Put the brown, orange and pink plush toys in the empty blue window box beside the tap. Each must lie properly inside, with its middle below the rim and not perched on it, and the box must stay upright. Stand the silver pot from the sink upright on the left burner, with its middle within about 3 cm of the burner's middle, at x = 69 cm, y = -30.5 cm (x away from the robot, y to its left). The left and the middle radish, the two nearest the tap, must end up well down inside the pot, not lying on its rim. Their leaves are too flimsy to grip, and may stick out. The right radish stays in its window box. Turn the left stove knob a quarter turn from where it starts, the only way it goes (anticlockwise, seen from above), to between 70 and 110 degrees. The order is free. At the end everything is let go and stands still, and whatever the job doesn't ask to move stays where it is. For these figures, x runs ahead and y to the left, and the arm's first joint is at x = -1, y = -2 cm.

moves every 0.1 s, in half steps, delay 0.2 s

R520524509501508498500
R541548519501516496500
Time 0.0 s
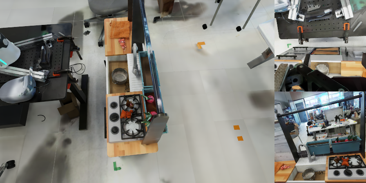C564 R381617435490597480494519598091e277538407

R574586534504528493495
R596614544504538493495
R611634552506546493493
R619644558506548493500
R625646561506550493495
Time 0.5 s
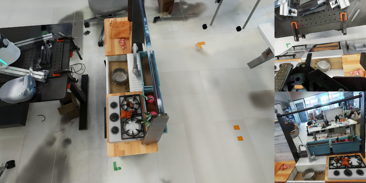C564 R391628439492598483506518598086e287536409

R628642562506550493500
R632638563506550493494
R636638564506550491500
R638638565506550491495
R638640565506550491500
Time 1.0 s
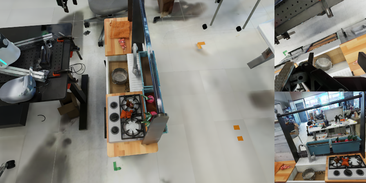C564 R411654449494599489536513592079e316535413

R638642565506550491495
R641644563506550491500
R641646563504550491494
R641648563505550489500
R639650563503548488494
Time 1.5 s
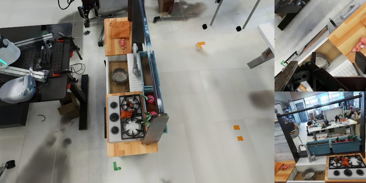C564 R433679459497600494563506578072e348546415

R637652561503544488500
R632656555503540490500
R629662552501536490500
R617662543501528490500
R606660538500520492500
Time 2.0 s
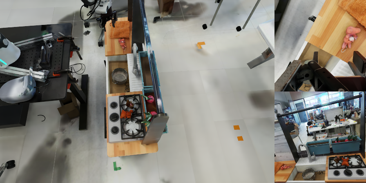C564 R453706468501600498582501558066e370569422

R588636529500514494500
R573610523500508494500
R556566517500506494500
R540532513499504496500
R531506508497504495500
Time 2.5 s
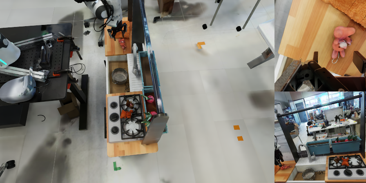C564 R465732473502600499587499550066e381594429

R521494506
R514492502
R510496501
R507498498
R507498498
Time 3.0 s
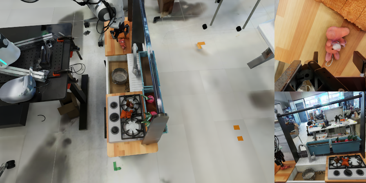C564 R469734475504600499587497549066e382599430

R507498498
R507498498
R507498498
R507498498
R504498499
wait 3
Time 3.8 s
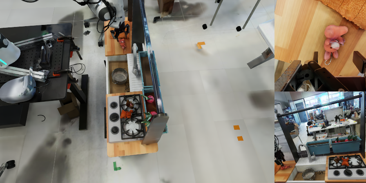C564 R470734474505600498587497548066e382600430

hold
hold
hold
hold
hold
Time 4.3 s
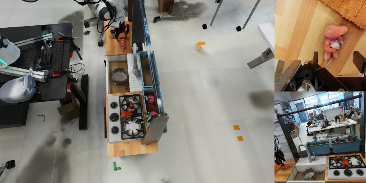C564 R470734474505600497588497548066e382600431

R498524499
R500548500
R500564500
R504572501
R507562504
R513550507
R514530508503500495460
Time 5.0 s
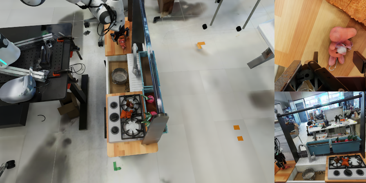C564 R468742473503600496588499548066e382606431

R514514508503500495460
R513504507505500495460
R513500507505500497460
R511500507505500497460
R509500506503500497466
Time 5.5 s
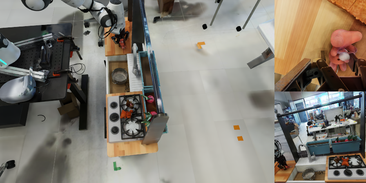C564 R469747473503600496588499547039e383611432

R505502505503498497476
R503502505503498497477
R503502503503498497477
R503502503503498497477
R505502503
R505502503
R505502503
R505502503
R505502503
R503502503
hold
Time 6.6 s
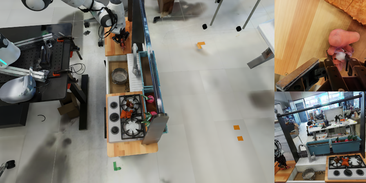C564 R469747474504600496588499547023e383611432

hold
hold
hold
hold
hold
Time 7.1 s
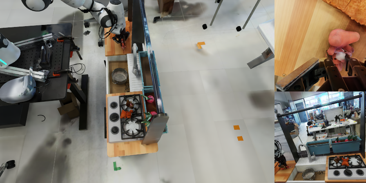C564 R470747474505600497588497547023e383612432

hold
hold
hold
hold
hold
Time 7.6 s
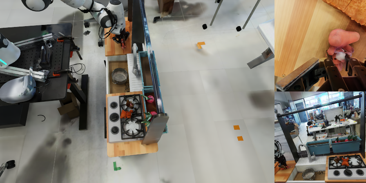C564 R470748474505600498588497548023e383612432

hold
R488482497
R478466496
R458438493
R442414491
R431388478500504500490
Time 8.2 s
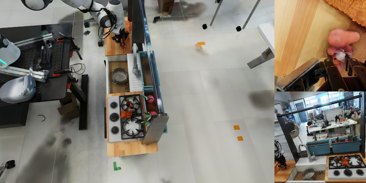C564 R469747475505600498587496548023e382609432

R425372464499508498490
R430360434500514494490
R437354409501520488490
R450350384504524485490
R460350370505526481490
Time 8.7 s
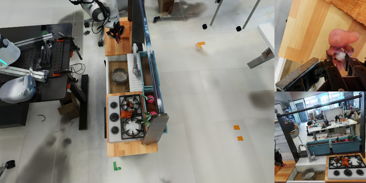C564 R462730471509600499588493548023e378588430

R469352364506526479490
R475356365506526477490
R496366373508526477490
R517374378508526477490
R554396388508526477490
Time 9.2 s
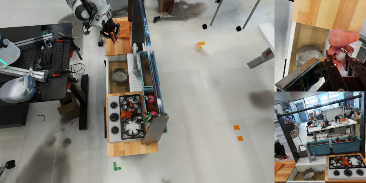C564 R461705446523597499591479535023e368564420

R587414397508524477490
R622444414507520481490
R647468429506516483490
R670488441506512485490
R684508451505510487490
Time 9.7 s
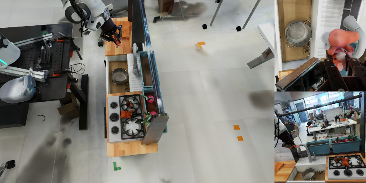C564 R473686422536593498592465519023e362556411

R682524461504508491490
R679530464504506493490
R660548472505506497490
R644564478504504501490
R611588488504504507490
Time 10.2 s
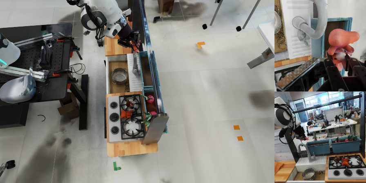C564 R499684410544590497589456511023e373569407

R585606497505502514490
R561606505505500514490
R546598508505500512490
R535580507504500507490
R530564506505500505490
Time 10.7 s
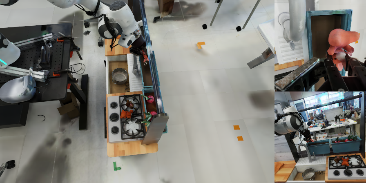C564 R512699406540592496592461509023e383588406

R523540506
R519522505
R517510505
R513504505
R511504505
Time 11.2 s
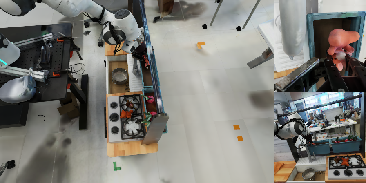C564 R515708407538592496592462509023e385598406

R509506504
R507506506
R507508506
R507508506
R507508506
R507508506
R507508506
R510506503
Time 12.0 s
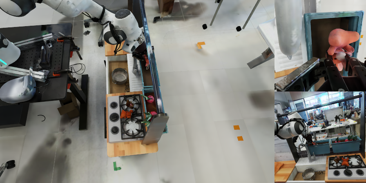C564 R515708407538592496592462509023e386598405

R510502501
R508500500
R504500501
hold
hold
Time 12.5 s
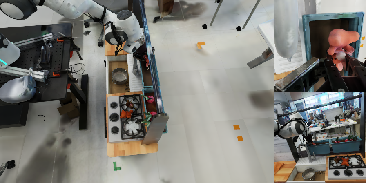C564 R516709407537593498593463508023e386600404

hold
hold
R502498501498500499520
R502498501498500499520
R500500500498500499520
R500500500498500499512
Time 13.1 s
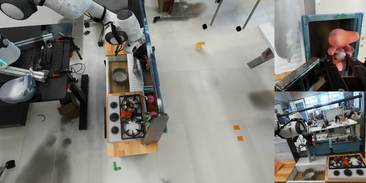C564 R516709407537593498593463508027e386600405

hold
hold
hold
hold
hold
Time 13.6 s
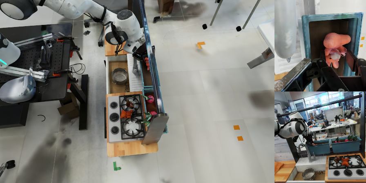C564 R516709407537593498593463508043e386600405

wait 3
R493468496
R487436495
R461400473497494503500
R432376453494488507500
R398404407488472515505
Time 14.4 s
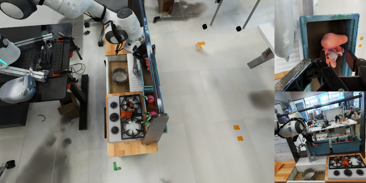C564 R517706407538592498592462509043e385598404

R373442370484458523505
R364490347482448528509
R368524342482444528500
R385548348482442528506
R402562359483440527500
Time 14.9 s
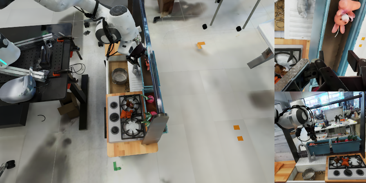C564 R506695386531595495591472530050e380583395

R419570367483440527506
R433578369483440525500
R453596387486448521506
R472608400488456515500
R496606435494470509500
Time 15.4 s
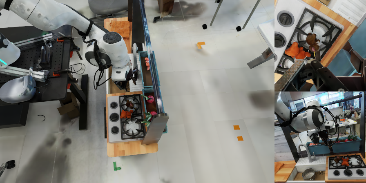C564 R488707356517598490577493563059e378585382

R512600464497482505500
R521566485499490502500
R522534495
R519508499
R515496500
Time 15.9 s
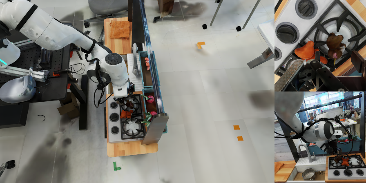C564 R485725345512599489568500574061e380598376

R508492500
R504494501
R501498502
hold
hold
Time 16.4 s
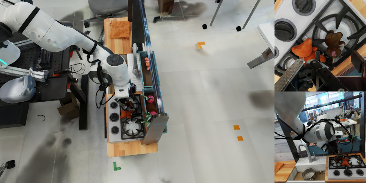C564 R487726345513598488567500574061e380600376

hold
hold
hold
R503498503
hold
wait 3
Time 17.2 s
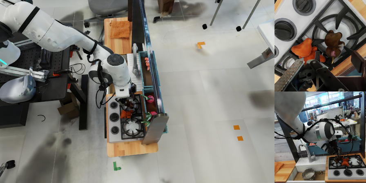C564 R487725345512599488566500575061e381601376

hold
R502526501501494498495
R502550499501488498495
R505568495501488498495
R512574493501490498500
R517564490499494496500
R520550489500498494500
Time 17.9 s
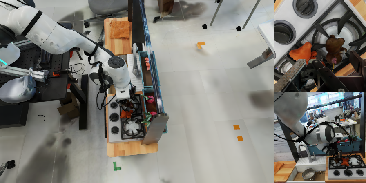C564 R486731346511599489563501578055e381605376

R519530490500500494460
R519512492500500494460
R516502494500500494460
R513498497499500496460
R509498498501500496468
